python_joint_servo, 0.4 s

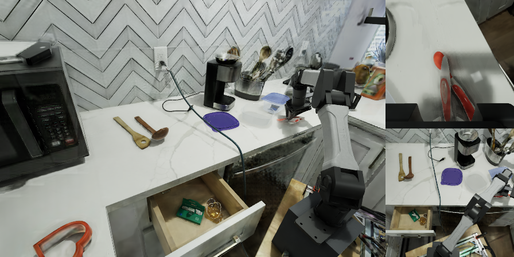R joints -41 147 134 -56 18 73, 420 -387 21, 5 -46 -89, -88 40 -26, 23. Camera -73 503 474, 72 -44 -53, -49 -87 5
arm.servo_j([-0.722, 2.566, 2.340, -0.975, 0.318, 1.275])
arm.gripper.move(0.023)

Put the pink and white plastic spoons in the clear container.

arm.servo_j([-0.721, 2.596, 2.357, -0.990, 0.323, 1.274])
